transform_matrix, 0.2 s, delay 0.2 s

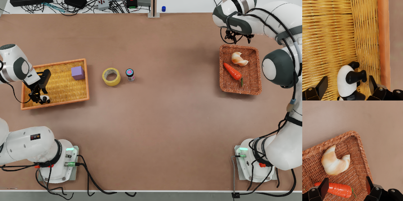R 598 -499 175, -28 -51 -81, -39 -71 58, 72. L 313 674 36, -37 -2 -93, -93 -6 37, 77. Camera -71 22 1042, 34 1 -94, 0 -100 -1
right matrix: 0.875 -0.394 -0.281 0.598 -0.484 -0.709 -0.512 -0.499 0.002 0.585 -0.811 0.175; gripper: 0.072
left matrix: 0.068 -0.928 -0.367 0.313 -0.998 -0.064 -0.023 0.674 -0.002 0.368 -0.930 0.036; gripper: 0.077

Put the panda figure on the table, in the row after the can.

right matrix: 0.876 -0.393 -0.282 0.598 -0.483 -0.710 -0.512 -0.499 0.001 0.585 -0.811 0.175
left matrix: 0.070 -0.927 -0.369 0.312 -0.998 -0.066 -0.024 0.673 -0.002 0.370 -0.929 0.036; gripper: 0.038
